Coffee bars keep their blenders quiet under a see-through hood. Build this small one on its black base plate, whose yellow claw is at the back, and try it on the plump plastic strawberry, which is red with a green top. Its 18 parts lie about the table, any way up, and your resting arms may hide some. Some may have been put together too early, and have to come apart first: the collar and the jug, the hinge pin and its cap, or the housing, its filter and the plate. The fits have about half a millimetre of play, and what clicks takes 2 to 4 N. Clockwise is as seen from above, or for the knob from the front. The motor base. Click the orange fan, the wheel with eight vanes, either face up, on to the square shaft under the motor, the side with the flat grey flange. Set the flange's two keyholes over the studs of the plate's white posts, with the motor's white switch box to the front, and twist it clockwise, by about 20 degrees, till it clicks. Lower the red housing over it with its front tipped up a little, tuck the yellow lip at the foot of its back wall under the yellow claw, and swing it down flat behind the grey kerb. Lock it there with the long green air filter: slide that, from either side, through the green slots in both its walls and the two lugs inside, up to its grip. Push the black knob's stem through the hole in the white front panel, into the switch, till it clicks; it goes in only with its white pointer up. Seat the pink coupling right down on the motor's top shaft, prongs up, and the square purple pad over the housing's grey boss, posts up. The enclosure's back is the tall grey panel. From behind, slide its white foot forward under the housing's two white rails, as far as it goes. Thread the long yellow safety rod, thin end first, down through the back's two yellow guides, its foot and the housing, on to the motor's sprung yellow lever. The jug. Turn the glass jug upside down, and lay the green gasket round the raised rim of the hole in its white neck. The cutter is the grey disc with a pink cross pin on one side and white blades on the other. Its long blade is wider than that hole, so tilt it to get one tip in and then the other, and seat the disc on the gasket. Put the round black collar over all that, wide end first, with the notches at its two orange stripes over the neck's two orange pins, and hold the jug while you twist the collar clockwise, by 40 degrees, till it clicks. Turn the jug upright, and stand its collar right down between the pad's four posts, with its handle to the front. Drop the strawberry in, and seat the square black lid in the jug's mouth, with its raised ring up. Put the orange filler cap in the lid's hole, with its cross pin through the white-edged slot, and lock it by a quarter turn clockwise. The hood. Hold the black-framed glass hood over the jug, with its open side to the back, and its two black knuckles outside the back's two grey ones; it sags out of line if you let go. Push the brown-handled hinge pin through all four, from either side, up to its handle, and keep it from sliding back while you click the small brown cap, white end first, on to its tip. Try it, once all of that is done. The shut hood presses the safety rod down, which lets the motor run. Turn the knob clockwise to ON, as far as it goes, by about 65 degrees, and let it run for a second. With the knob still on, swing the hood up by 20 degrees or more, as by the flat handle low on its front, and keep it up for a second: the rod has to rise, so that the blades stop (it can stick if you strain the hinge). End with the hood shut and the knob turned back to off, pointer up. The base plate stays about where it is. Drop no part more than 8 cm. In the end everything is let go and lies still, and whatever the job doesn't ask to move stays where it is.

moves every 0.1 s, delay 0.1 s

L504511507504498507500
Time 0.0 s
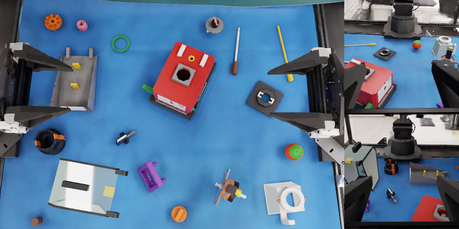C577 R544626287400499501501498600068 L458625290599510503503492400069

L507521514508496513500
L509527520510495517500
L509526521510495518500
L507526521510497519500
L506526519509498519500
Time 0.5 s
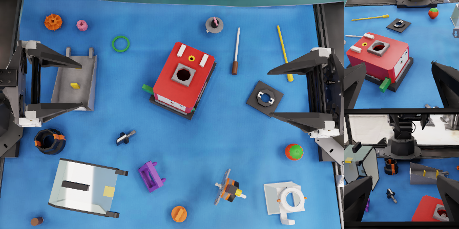C577 R544626287400499501501498600068 L460636295594531510509505401069

L504527518507500520500
L503527517506501520500
L501527516503502519500
L501526514502503519500
L499525512500505518500
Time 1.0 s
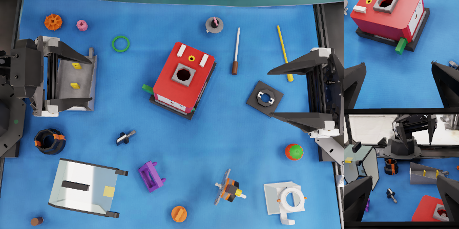C577 R544626287400499501501498600068 L461651302580559513501521402069

L499524510500507518500
L498523510499508517500
L498521509499510516500
L497518513500512515500
L497516516500514514500
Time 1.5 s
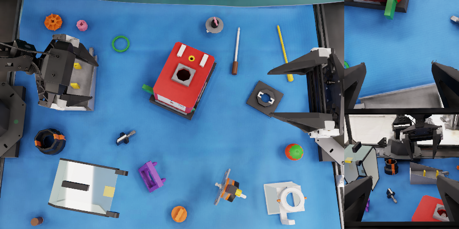C577 R544626287400499501501498600068 L459664306560580505480520404069

L496512523503514511500
L495510528505514509500
L493506534508514508500
L491505537510514508500
L488504539511514508500
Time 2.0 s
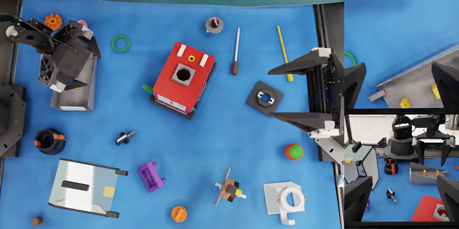C577 R544626287400499501501498600068 L455671317544590499453522414069

L486504538511515508500
L491501526507509505500
L489501526506509505500
L486502530507512507500
L488500525505508505500
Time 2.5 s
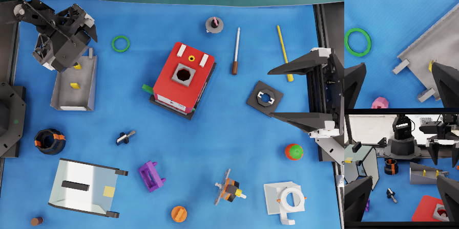C577 R544626287400499501501498600068 L450675331533594503434525429069

L486501526504509505500
L483502529505512507500
L485501525504509506500
L482501525504509506500
L479502527504512507500
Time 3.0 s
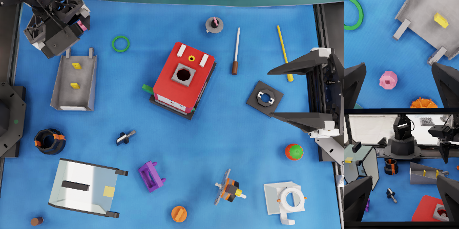C577 R544626287400499501501498600068 L442678342523597505421521443069

L481501524503510506500
L478501524502510506500
L475502525501512508500
L477502523501510507500
L478500520501509506500
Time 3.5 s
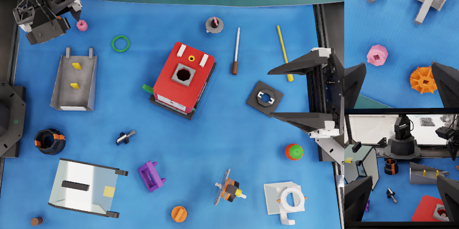C577 R544626287400499501501498600068 L432681352512599505409512460069

L480500517500509505500
L481499516500507504500
L483498514500506503500
L488497511500504502500
L491497508500503502500
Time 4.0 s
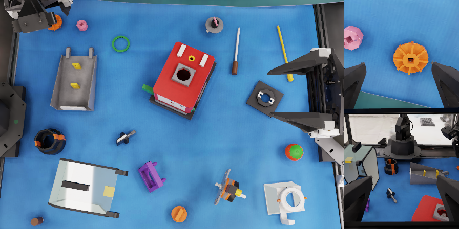C577 R544626287400499501501498600068 L424683358504600503404505472069

L491497507501503502500
L492496507501503502500
L492496507500503501500
L492496506500502501500
L492496506500502501500
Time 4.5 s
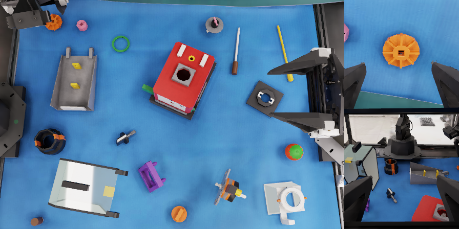C577 R544626287400499501501498600068 L420684361501600502403501477069

L495495505
L497495504
L499495503
L499494502
L499494502
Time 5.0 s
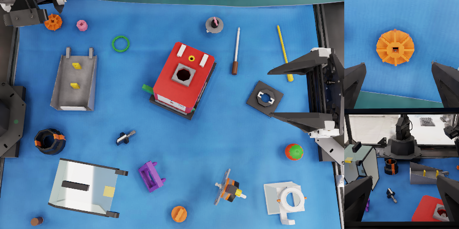C577 R544626287400499501501498600068 L419685362499600502402500478069

L500494502
L500495502
L501497501
hold
hold
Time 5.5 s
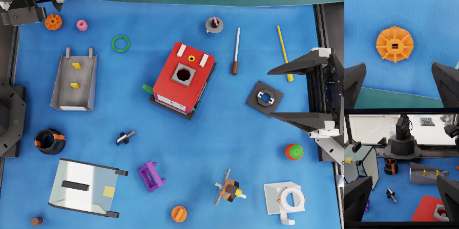C577 R544626287400499501501498600068 L419683362500600502402500478069

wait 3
L501509500
L502517499
L503523498500500500500
L501519496
L500516495
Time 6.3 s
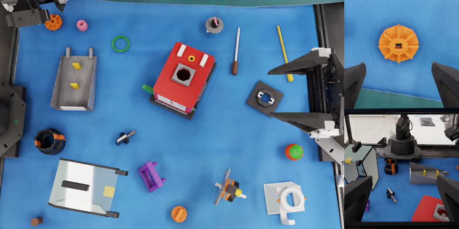C577 R544626287400499501501498600068 L419687364501600504403502478069

L500516494
L500517494
L500515494
L500515494
L500514493
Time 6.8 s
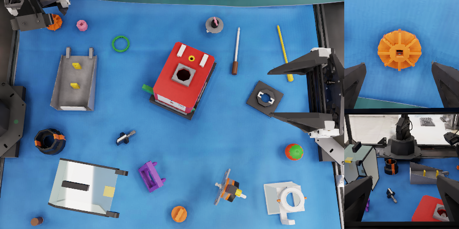C577 R544626287400499501501498600068 L420691364501600505403502478069

L500514494
L500513494
L500510493
L500507493
L499506493
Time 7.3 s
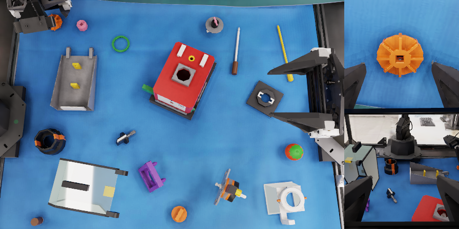C577 R544626287400499501501498600068 L420694364501600505403502477069

L500506493
L500506493
L500504495
L500502497
L500502498
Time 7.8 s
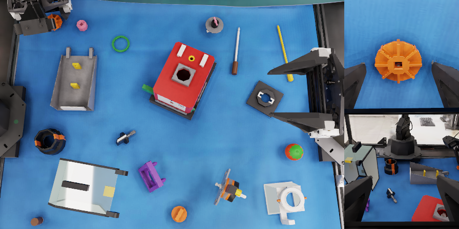C577 R544626287400499501501498600068 L419695363501600503402501478069

hold
hold
L500500500500500500460
L500500500500500500460
L500500501500500500460
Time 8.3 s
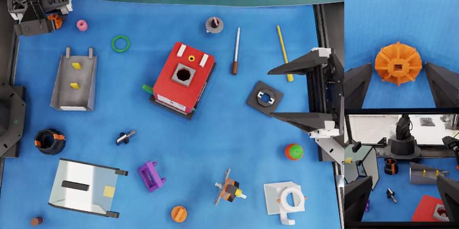C577 R544626287400499501501498600068 L420695362500600503402501478051

L500500500500500500460
L500500500500500500460
L500500500500500500460
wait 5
L507486497
L513472494500501500490
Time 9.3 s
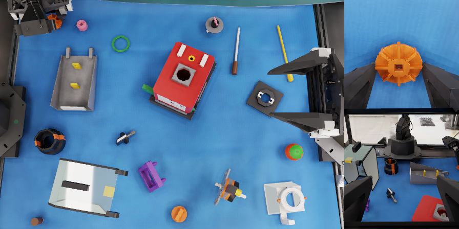C577 R544626287400499501501498600068 L420695362500600503402501478047

L524470489
L532475487502502499490
L535480484502503499490
L535482482502502498490
L534482480502502498490
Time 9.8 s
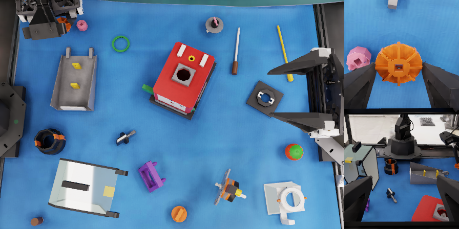C577 R544626287400499501501498600068 L430687354499600502402500481047

L533482479
L532482478501502499490
L531482476
L530482475501502498490
L529482473501502498490
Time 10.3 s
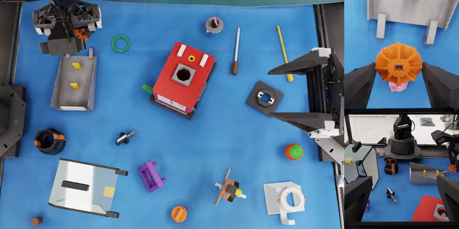C577 R544626287400499501501498600068 L443682343499600501401499484047

L527482471501502498490
L527482470
L525482469501501498490
L523482468501502498490
L522481467501502497490
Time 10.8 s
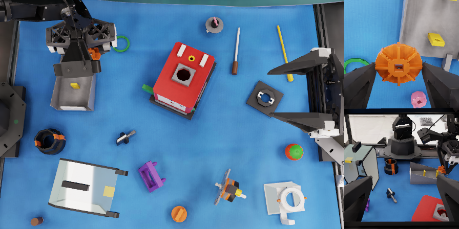C577 R544626287400499501501498600068 L453677328499600501401499487047

L519482466501502498490
L518481465501502498490
L516482464
L518483464501502497490
L521484465500502497490
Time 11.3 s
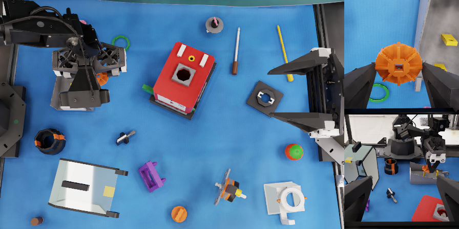C577 R544626287400499501501498600068 L460672311499600502401499490047

L522485466
L529490472500501498490
L536497478
L540501482
L541504484500501499490
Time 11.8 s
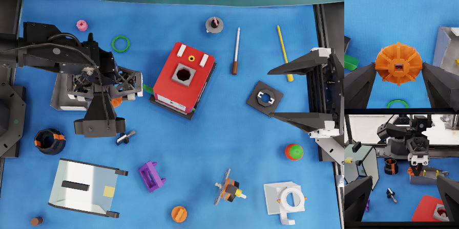C577 R544626287400499501501498600068 L470670298500600502400500493047

L541506485
L541508486
L540510485
L540511484499500497490
L540511482499501497490
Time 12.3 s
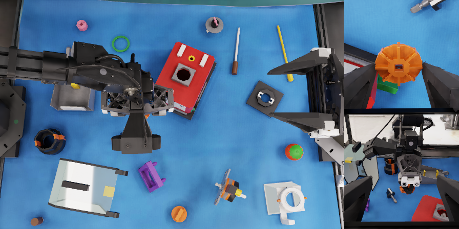C577 R544626287400499501501498600068 L486676292498600502400498494047

L538513481
L537513480
L534512482
L525504487500500497490
L520503489
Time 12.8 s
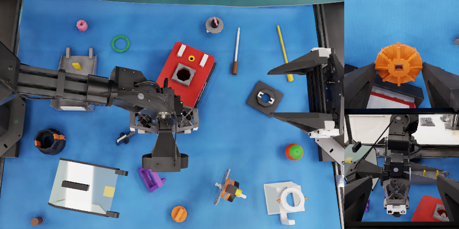C577 R544626287400499501501498600068 L499685284498600502400498496047

L520502490499500497490
L519502490499500497490
L517500491499500497490
L514498493500499497490
L513496494500499497490
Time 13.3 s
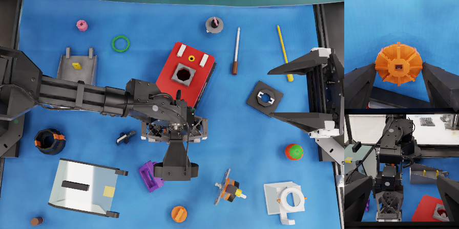C577 R544626287400499501501498600068 L504690280498600502400498497047

L513495494499500496490
L511496495499500497490
L512495495499499497490
L512495495499499497490
L511494496500500497490
